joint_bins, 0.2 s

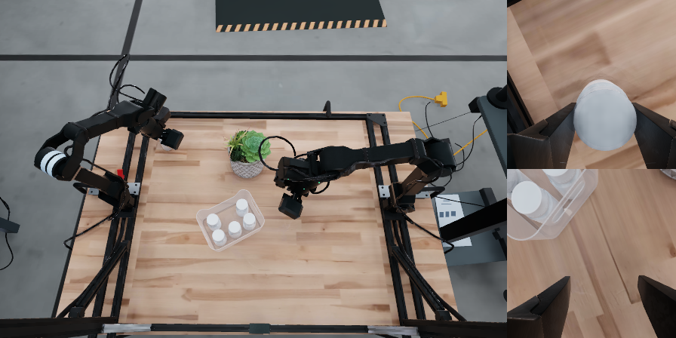R joints 1 97 76 -50 -1 24, -9 -85 138, -2 36 -93, 92 -36 -16, 47. L joints 64 82 44 -39 -2 -2, 237 345 62, 24 -11 -96, -42 -91 0, 37. Camera -339 25 1046, 42 -1 -91, 1 -100 1

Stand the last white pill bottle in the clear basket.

128 128 128 128 128 128 148 128 126 131 123 128 127 85
